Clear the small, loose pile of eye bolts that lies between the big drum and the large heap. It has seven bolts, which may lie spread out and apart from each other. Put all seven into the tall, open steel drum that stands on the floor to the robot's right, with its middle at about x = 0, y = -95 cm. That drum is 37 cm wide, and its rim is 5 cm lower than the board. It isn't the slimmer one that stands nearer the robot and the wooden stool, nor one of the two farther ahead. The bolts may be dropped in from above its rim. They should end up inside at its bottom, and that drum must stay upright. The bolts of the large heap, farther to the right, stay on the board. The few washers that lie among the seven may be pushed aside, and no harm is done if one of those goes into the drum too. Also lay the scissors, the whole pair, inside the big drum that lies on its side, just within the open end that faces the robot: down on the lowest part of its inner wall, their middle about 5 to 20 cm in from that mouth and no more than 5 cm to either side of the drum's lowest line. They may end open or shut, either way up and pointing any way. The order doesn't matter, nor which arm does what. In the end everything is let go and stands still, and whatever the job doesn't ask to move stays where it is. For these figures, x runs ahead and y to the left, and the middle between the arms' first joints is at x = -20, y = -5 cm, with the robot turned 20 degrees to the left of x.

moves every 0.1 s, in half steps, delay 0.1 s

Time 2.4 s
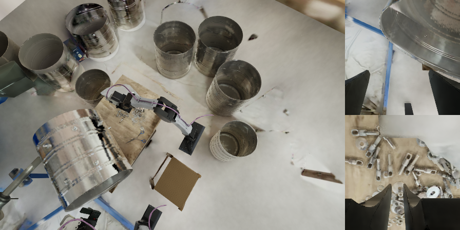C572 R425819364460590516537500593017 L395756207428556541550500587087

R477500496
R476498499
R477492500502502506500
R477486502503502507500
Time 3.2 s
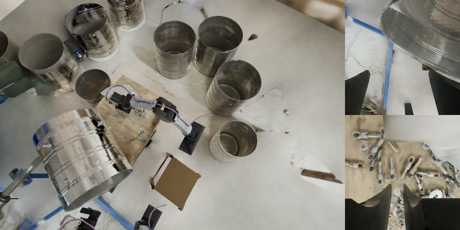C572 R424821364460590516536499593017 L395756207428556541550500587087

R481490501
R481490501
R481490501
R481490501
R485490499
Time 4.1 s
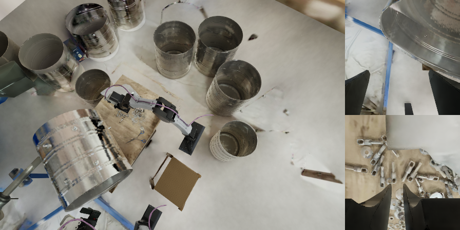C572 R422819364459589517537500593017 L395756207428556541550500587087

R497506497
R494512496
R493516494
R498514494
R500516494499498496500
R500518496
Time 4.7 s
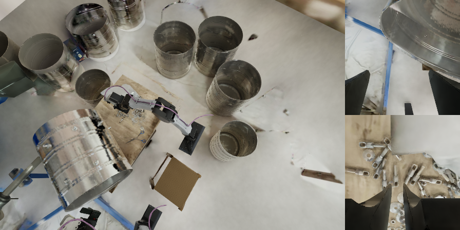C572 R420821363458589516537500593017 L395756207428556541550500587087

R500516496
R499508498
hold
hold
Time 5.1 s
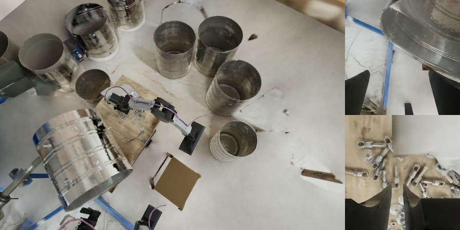C572 R420823363459590516537500593017 L395756207428556541550500587087

hold
R497504499
R497510499
R497516497499500498500
R501516497
R501518497
R500514500
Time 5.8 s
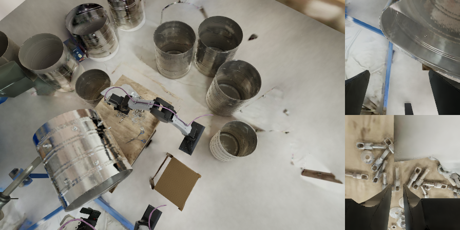C572 R420825363460590515536500593017 L395756207428556541550500587087

R500514500499500498500
R504518499
R506518498499500496500
R504514499
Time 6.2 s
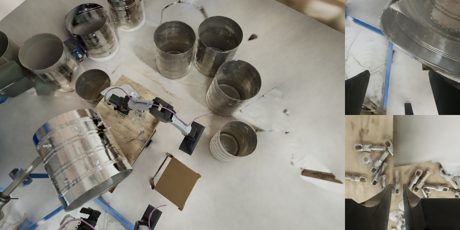C572 R420827363460591515536500593017 L395756207428556541550500587087

R504514499499500496500
R506516498
R506516498
R506514498499500496500
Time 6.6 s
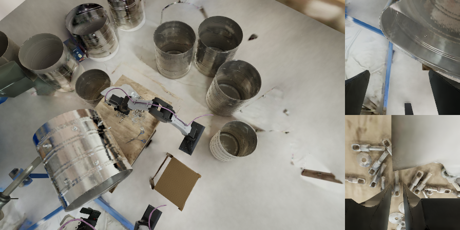C572 R420828363462591515536500593017 L395756207428556541550500587087

R506514498
R506516498
R506516498499500496500
R500500500500500500500
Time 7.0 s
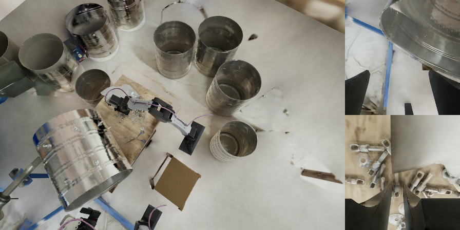C572 R420829363462591515536500593017 L395756207428556541550500587087

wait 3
R500500500500500500483
R500500500500500500483
R500500500500500500491
R500500500500500500491
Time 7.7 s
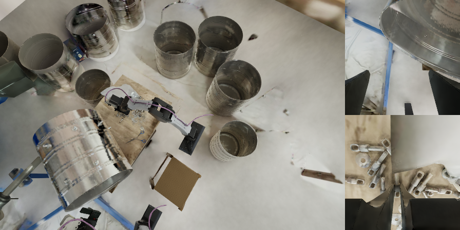C572 R420829363462591515536500593009 L395756207428556541550500587087

R500500500500500500491
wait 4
R496474501502500506491
R493448503504500511491
R489414504507500519491
R485380506510500526491
R506356487511498530491
R528352468511494530491
R574396435507490519491
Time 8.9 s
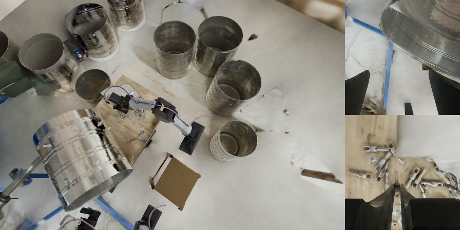C572 R419817362453587518536500593009 L395756207428556541550500587087

R605444417504486509491
R639484445500496500491
R657498481499504498491
R643496550501522502491
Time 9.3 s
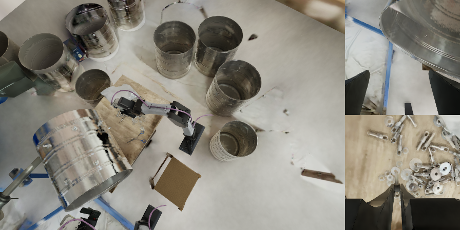C572 R436808351449584517532500595009 L395756207428556541550500587087

R627494608504536505491
R620498634505546507491
R628508627503546503491
R635506613503546503491
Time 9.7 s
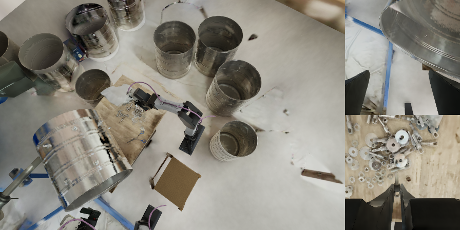C572 R456809369453583529553501585009 L395756207428556541550500587087

R641502605506546504491
R646502596506546504491
R649504589506546504491
R651508586505546502491
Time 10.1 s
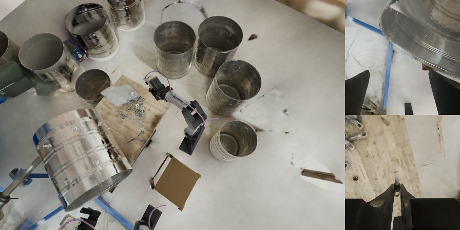C572 R479810389463582544577500564009 L395756207428556541550500587087

R650510584505546502491
R646510586505544502491
R646518586503542501491
R644526584499540498491
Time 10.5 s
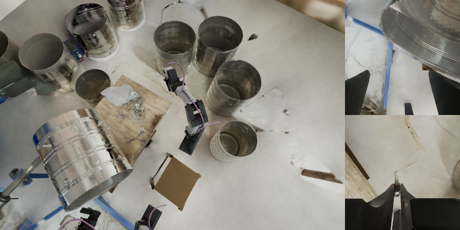C572 R504811406477579556592500538009 L395756207428556541550500587087

R640518592502538499491
R643504593506536500491
R649502589507536502491
R656506573506534500491
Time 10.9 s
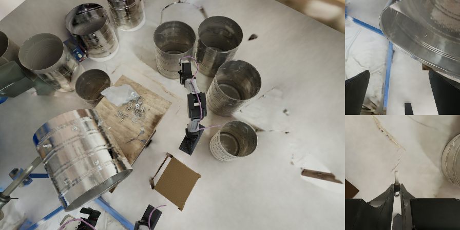C572 R529816422492580560599500513009 L395756207428556541550500587087

R659506563506534500491
R662506549504532499491
R668504543506532498491
R672504531506532498491
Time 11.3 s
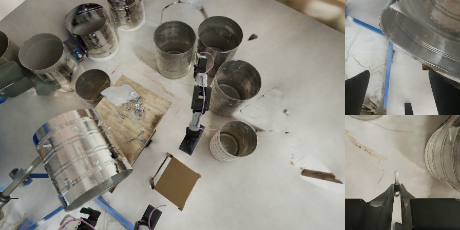C572 R556819432506579561600500491009 L395756207428556541550500587087

R674506519504532499491
R672506507504530499491
R668506498504528499491
R653508485502526499491
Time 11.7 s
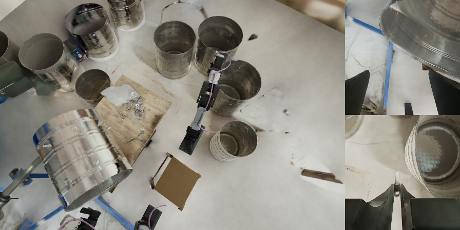C572 R585821436519577560595500470009 L395756207428556541550500587087

R640508479502522499491
R613506476502518499491
R598504477501514497491
R576502480499510498491
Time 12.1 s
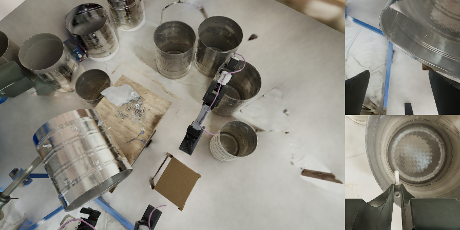C572 R608822434529576558589500455009 L395756207428556541550500587087

R562500483499508498491
R547500484
R539500485500504500491
R533500485500502500514
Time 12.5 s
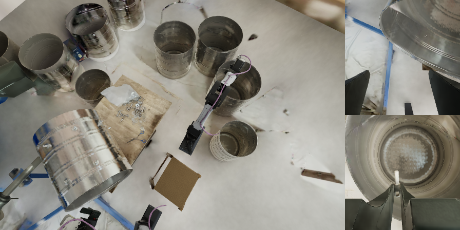C572 R617823432532576556587500450009 L395756207428556541550500587087

R528500485500502500509
R519500488500500500507
R514500491
R508502493
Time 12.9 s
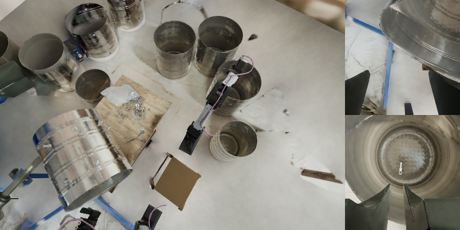C572 R620823431534576556586500448018 L395756207428556541550500587087

R508500493
R508500493
R508500493
R508500493
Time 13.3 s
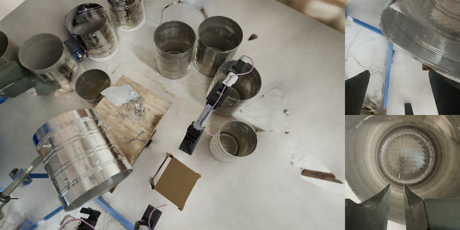C572 R620823431533576556586500448018 L395756207428556541550500587087

R508500493
R508500493
R507500495
hold
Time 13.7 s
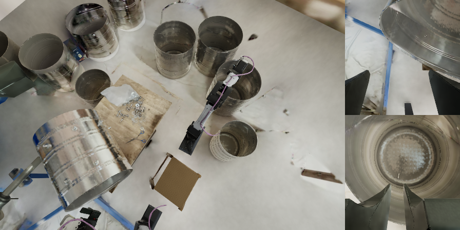C572 R621823430533576556586500449018 L395756207428556541550500587087

hold
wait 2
R481498507499500503500
R460494513
R430488525500502506500
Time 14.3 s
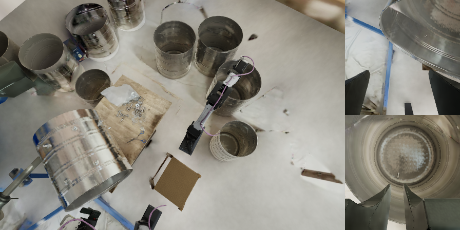C572 R621823430533577556586500449018 L395756207428556541550500587087

R405484532501504508500
R370476535502506512500
R354466528503510514500
R339450521503514514500
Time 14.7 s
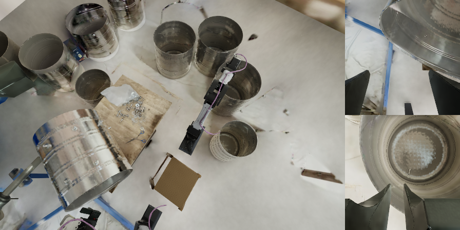C572 R606825436527579555587504451018 L395756207428556541550500587087

R331438517506516515500
R327436506506520515500
R327442495502522516500
R329448484500524517500
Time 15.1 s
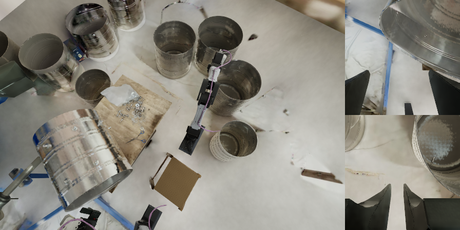C572 R577820440520582553586511450018 L395756207428556541550500587087

R332450476500524517500
R336450462500524517500
R337448453500526517500
R339448444500526517500
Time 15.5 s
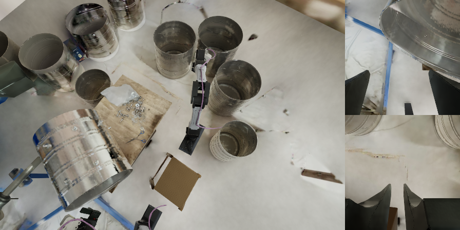C572 R547815436514587547583516446018 L395756207428556541550500587087

R342450440500526517500
R346456433498524516505
R349460429496522517505
R349462425495522515500
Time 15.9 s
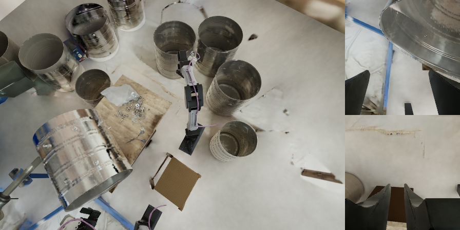C572 R519811426509591540579518441021 L395756207428556541550500587087

R348458427497520514500
R348452432501518515500
R348454434503518514500
R354466425499516513500
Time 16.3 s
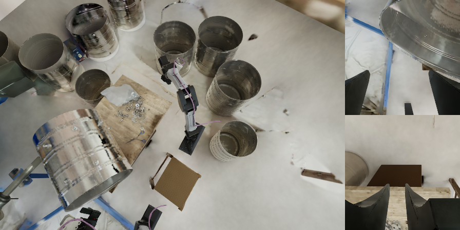C572 R492809411504595531576517438023 L395756207428556541550500587087

R355478423496514512500
R355496418493512509500
R353512413490510506500
R356520403487508505500
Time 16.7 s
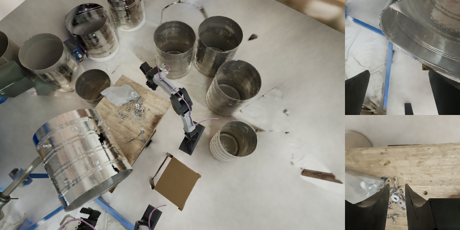C572 R467805397500596527576518437023 L395756207428556541550500587087

R357518400488506507500
R370516395487506505500
R380516392489506504500
R397518398491506504500
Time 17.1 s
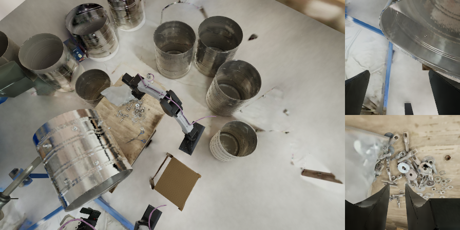C572 R443809380498598519578513438023 L395756207428556541550500587087

R411520408492506501500
R428524425494504500500
R439526436496504500500
R451526446497502499500
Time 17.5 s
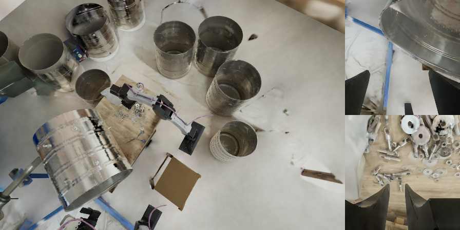C572 R428813365497599513579511439023 L395756207428556541550500587087

R460524451
R467524459499500498500
R472522466
R477520473499500498500
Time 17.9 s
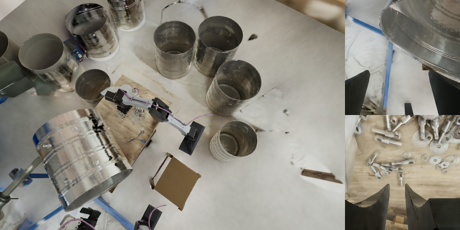C572 R421817358496599512580510440023 L395756207428556541550500587087

R480520476
R483518479502500499500
R486516480
R488514481
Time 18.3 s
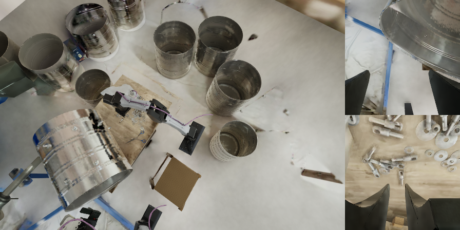C572 R419819355497599511580509441023 L395756207428556541550500587087

R487514483502500499500
R488512485
R489510487
R489506489
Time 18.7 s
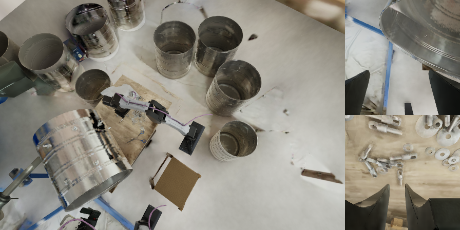C572 R418821353497599510581508442023 L395756207428556541550500587087

R492504490
R493504492
R495504493
R495504493
R495504493
R495504493
R495504493
R497504493
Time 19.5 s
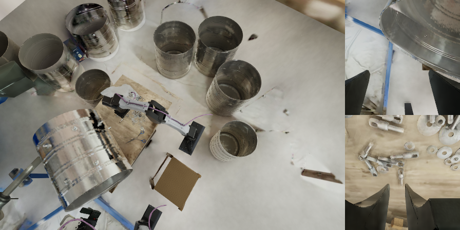C572 R417821353497599510581509442023 L395756207428556541550500587087

R498504494
R499504496
R499504496
R499504496
R499504496
R501504497
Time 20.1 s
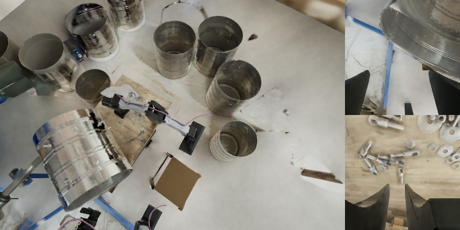C572 R416821352496599510581509442023 L395756207428556541550500587087

R502504499
R502504499
R502504499
R502504499
R502504499
R502504499
R502504499
R502504499
R503504501
R503504501
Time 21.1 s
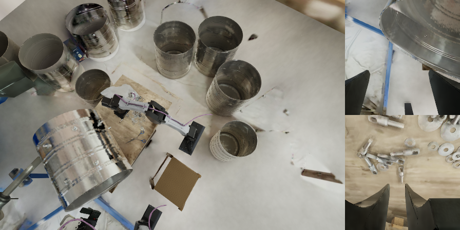C572 R416822352496599511581509442023 L395756207428556541550500587087

R503504501
R504510499500498496500
R504516499
R503520497
R502518495500500496500
R504520494
R507524495500500494500
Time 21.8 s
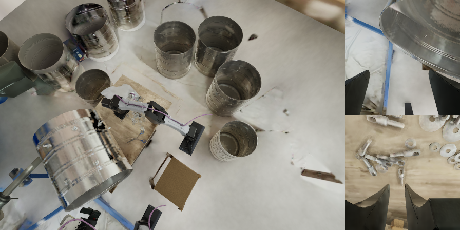C572 R415823351497599510581509442023 L395756207428556541550500587087

R507526497500500494500
R508528499500500494500
R508528499500500494500
R510526498499500492500
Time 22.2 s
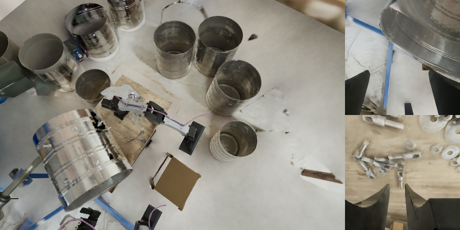C572 R415826351497599510581508442023 L395756207428556541550500587087

R512526498499500492500
R510526498499500492500
R508524499500500494500
R508522499502500493500
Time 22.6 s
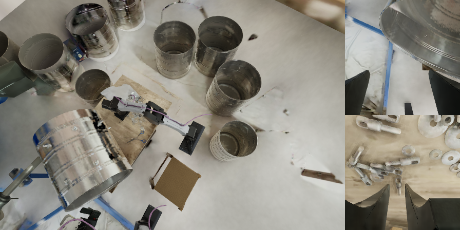C572 R416829351500600510581506442023 L395756207428556541550500587087

R510522498502500493500
R510516498500500494500
R500500500500500500500
hold
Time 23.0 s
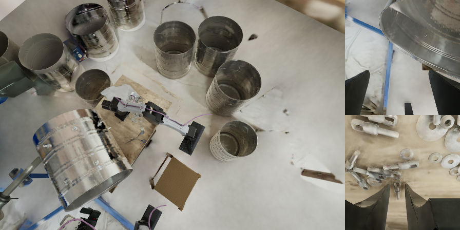C572 R416830351501600510581505442023 L395756207428556541550500587087

R502498499
hold
R502500499500500500477
R502500499500500500477
R502500499499500498491
R504500499499500498491
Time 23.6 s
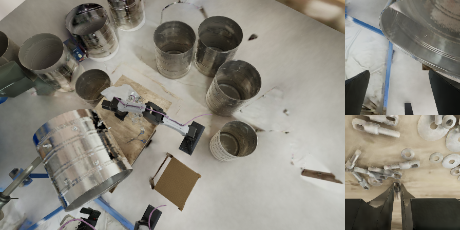C572 R416830351500600510581505442009 L395756207428556541550500587087

R500498500500500500491
R500498500
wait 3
R496472501502500506491
R493446503504500511491
R489412504505500519491
R485378506508500527491
R513354495513488529491
R545354483517478528491
R595394468522460517491
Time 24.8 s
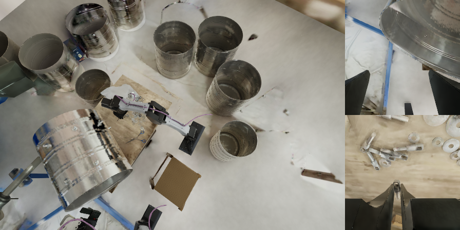C572 R415818351491599513581515443009 L395756207428556541550500587087

R629434462524446508491
R657470491528446496491
R665484529531448492491
R648488585532466494491
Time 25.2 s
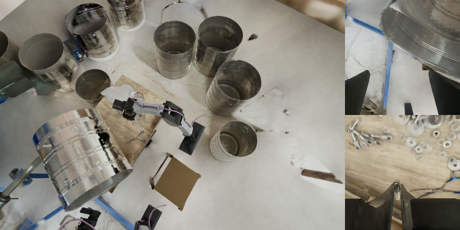C572 R434809345481596519590525464009 L395756207428556541550500587087

R634490633530484495491
R627496648528496494491
R630500639526500490491
R639500623524500491491
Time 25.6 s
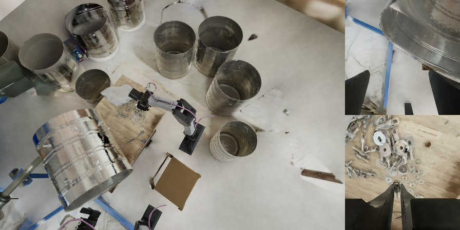C572 R455810366481593531591528471009 L395756207428556541550500587087

R644496614524500491491
R653494604524502489491
R657496596523502487491
R659500591520502484491
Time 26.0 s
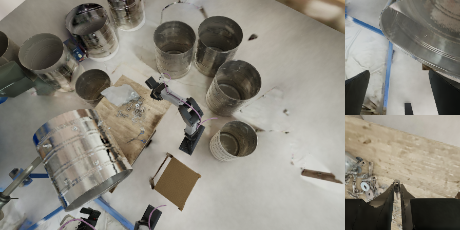C572 R477811387487590542590529466009 L395756207428556541550500587087

R658502589519502482491
R654504589517500483491
R649506589514498482491
R647512587510498481491
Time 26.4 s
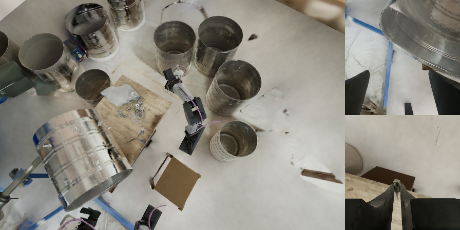C572 R503812405497585552588527461009 L395756207428556541550500587087

R644522586506496481491
R645514588506496483491
R646502592511496483491
R654498583511494483491
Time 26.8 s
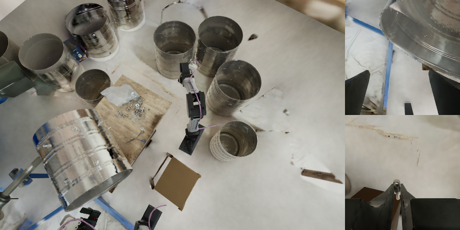C572 R528817420508584554588520457009 L395756207428556541550500587087

R657500570508494482491
R664502555506494483491
R667500550506494483491
R670500536504496483491
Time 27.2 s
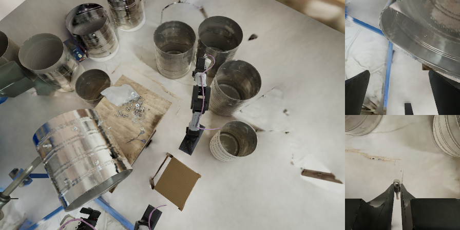C572 R555819431517581556587514453009 L395756207428556541550500587087

R672500529504496483491
R671500516504494483491
R670498508504494483491
R658498498503494486491
